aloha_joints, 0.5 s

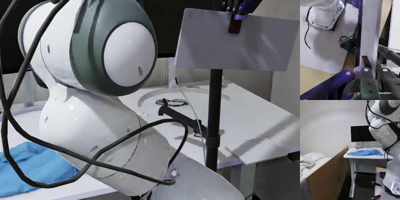R joints -146 -45 4 -108 9 57 24, 165 -119 451, 1 14 -99, 94 33 5, 7. Camera -534 81 567, 93 -5 -36, -5 -100 0
[-2.545, -0.784, 0.068, -1.884, 0.165, 0.991, 0.413, 0.08]

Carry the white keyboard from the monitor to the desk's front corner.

[-2.582, -0.619, 0.022, -1.851, 0.146, 1.121, 0.559, 0.00]
